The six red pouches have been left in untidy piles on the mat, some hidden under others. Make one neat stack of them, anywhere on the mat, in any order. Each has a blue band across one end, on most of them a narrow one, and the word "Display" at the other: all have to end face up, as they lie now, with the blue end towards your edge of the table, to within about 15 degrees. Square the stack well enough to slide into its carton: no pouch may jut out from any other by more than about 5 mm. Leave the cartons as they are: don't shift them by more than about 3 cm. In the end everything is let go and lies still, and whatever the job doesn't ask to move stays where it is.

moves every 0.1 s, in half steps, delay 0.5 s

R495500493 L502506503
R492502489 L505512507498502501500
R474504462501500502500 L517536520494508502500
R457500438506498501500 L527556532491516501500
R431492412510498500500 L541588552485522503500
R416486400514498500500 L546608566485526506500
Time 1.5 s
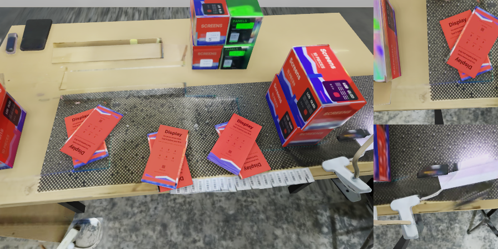C558 R619568309501588547600498503094 L409565301498589546600499506094

R393498423514498502500 L551618577484530509500
R377514449509498506500 L552618581487532509500
R363532486504502509500 L549616585488532511500
R363538510501508509500 L551618584489532512500
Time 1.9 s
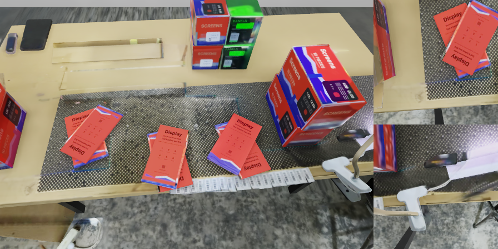C558 R615572304499590544600500502094 L413572303501591542600499501094

R373542525502520506500 L552618581489532512500
R384540532502530503500 L552620578489534512500
R388538539505538504500 L544604567491530511500
R392534544508542504500 L540588560494526512500
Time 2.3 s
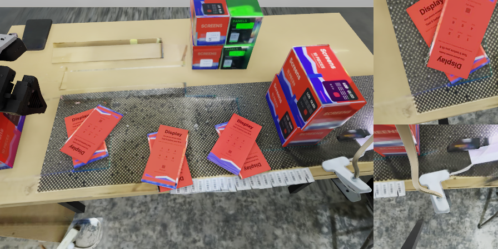C558 R597573291498588548600499506094 L422592313505596529599500485094

R391536549508544504500 L526548548500520510500
R387540552508544504500 L516520540505514507500
R382544555508540504500 L505500528505508504500
R380546555508538504500 L501496519504504502500
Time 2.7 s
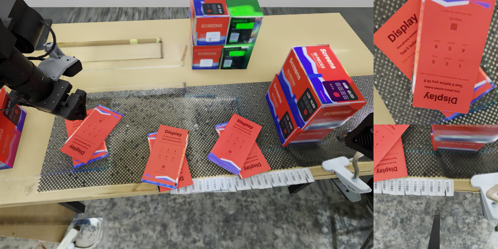C558 R571582292492590543599502515094 L431612324504598518595502469094

R382544558509534506500 L501498512
R379542565509532509500 L500500507
R376542574508528511500 L500500507
R374544578508524514500 L501500504
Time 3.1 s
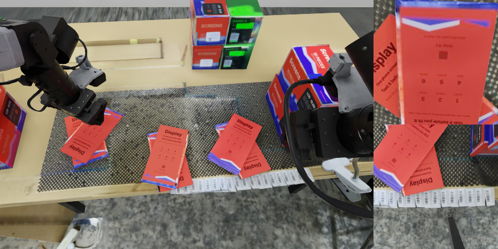C558 R549589296495591542600501508094 L435622329502599514592504460094

R374550578505522514500
R375554575502520513500
R372556572499518513500
R373558566498516511500
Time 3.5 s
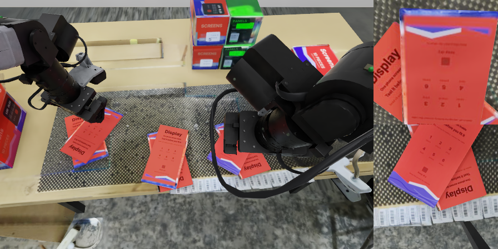C558 R532601300502592538600499499094 L435622331502599516592504460094

R387552555495512511500
R403548543495510511500
R434530524496508508500
R458518513496506505500
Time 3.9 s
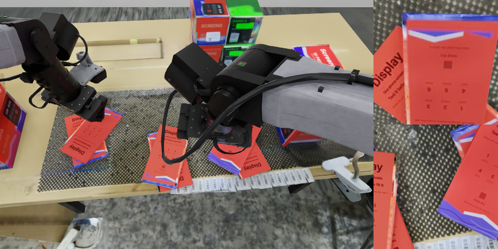C558 R510613313502593537599502489094 L435622332502599517591505459094

R477506502497504502500
R488504496
R493504493
R494506492
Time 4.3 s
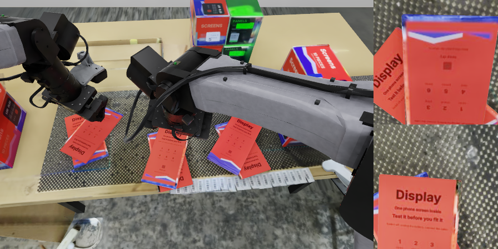C558 R493623322500594535599506484094 L435622332502599517591505459094

R495506493
R494508492
R497508492
R501508492
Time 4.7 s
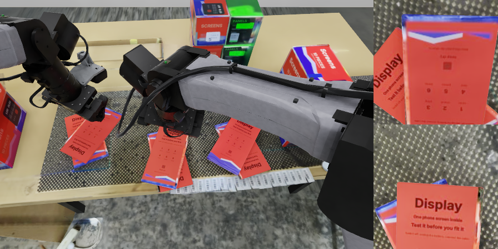C558 R490624324499594535598508483094 L435622332502599517591505459094

R505504494
R505500497
hold
hold
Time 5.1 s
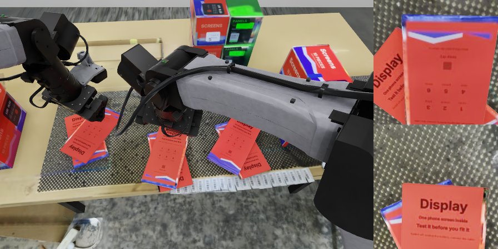C558 R489624324498593536598509482094 L435622332502599517591505459094

hold
hold
R500506500499500498500 L499510496497500502500
R500514497 L500518493494500502500
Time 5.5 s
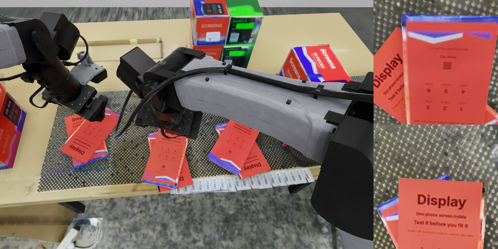C558 R489625323499594534598508482094 L435622332502599517591505459094

R503538491493502493500 L497542482490500502500
R504562485489502488500 L498564472482500503500
R506570481488502486500 L495570469481500504500
R507562483489502488500 L497572468481500504500
R508542487491502491500 L497558475485500503500
R509532491495502493500 L497546482490500502500
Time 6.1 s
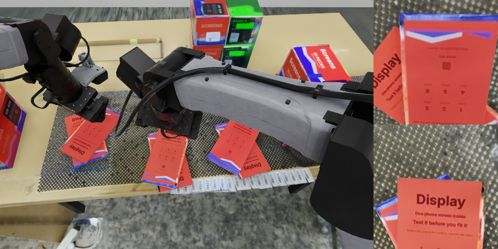C558 R489625323500594534598507481094 L435623331501599515591505459094

R509526491495500493500 L498534490493500500500
R507522493497500495500 L496528491
R508516494 L497522492
R507514495 L498516494
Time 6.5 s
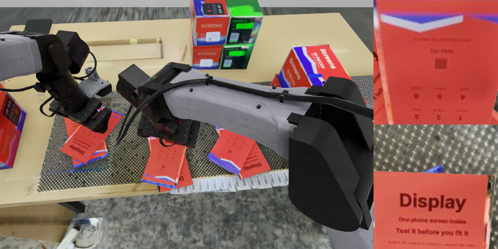C558 R489634321505596529598501481094 L435631328500600506591502458094

R505512494 L498516494
R507512495 L497514492
R505512494 L497514492
R505512494 L497514492
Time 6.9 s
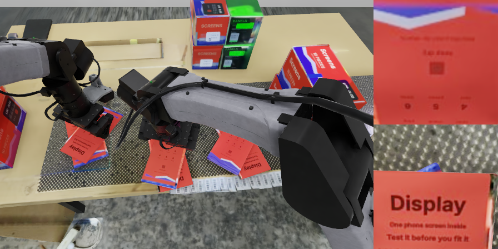C558 R490637321507596527598498480094 L435636327499600501591501458094

R507512495 L498512494
R507510495 L499506498
R507510495
R505508497
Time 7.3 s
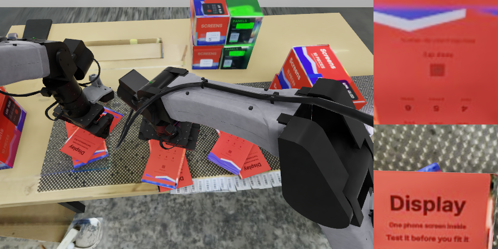C558 R490637321507596527598498480094 L435636327499600501591501458094

R502504499
hold
hold
hold
